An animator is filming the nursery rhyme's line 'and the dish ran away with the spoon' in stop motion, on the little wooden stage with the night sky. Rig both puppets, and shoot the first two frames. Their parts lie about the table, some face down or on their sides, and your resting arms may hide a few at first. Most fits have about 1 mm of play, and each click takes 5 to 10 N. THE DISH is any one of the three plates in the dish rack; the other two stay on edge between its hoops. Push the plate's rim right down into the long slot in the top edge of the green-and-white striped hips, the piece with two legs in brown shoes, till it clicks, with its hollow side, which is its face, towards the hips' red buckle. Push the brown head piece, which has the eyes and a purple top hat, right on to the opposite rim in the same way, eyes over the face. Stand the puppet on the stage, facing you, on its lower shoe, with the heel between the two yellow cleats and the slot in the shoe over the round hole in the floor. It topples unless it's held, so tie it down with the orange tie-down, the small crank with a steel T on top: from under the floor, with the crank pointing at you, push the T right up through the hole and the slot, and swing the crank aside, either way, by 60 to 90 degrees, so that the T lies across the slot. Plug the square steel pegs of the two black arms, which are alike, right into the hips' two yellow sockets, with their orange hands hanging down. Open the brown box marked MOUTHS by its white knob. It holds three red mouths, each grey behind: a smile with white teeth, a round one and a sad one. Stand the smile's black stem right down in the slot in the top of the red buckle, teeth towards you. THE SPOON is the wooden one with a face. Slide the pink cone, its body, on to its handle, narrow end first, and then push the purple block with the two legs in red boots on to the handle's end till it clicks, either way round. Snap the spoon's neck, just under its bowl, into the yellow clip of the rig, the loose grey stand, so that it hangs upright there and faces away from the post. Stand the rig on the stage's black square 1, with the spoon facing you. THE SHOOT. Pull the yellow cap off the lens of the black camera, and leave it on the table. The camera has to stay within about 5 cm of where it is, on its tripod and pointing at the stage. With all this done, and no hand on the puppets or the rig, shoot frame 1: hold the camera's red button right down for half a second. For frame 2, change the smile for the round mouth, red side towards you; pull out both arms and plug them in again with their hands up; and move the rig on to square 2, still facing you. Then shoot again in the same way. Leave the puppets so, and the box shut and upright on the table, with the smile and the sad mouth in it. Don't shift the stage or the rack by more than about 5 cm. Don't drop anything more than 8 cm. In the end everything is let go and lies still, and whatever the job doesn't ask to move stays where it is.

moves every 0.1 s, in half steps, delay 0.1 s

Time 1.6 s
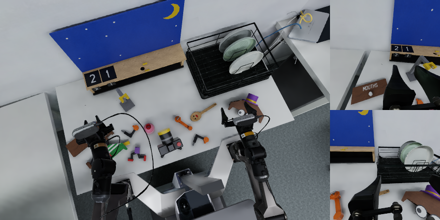C573 R575725324476524594596494526102 L423701300458543580589502545040

L529520580481488481500
L534528578481486481500
L525520551488488485500
L528524548489488488500
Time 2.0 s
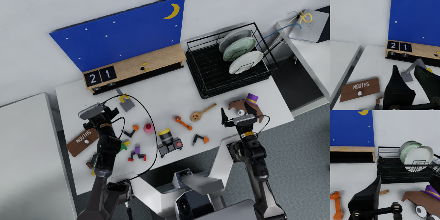C573 R575725324476524594596494526102 L427704313459555572587499550040

L535528550487488489500
L546536563485486488500
L534526544488490492500
L534528537490490492500
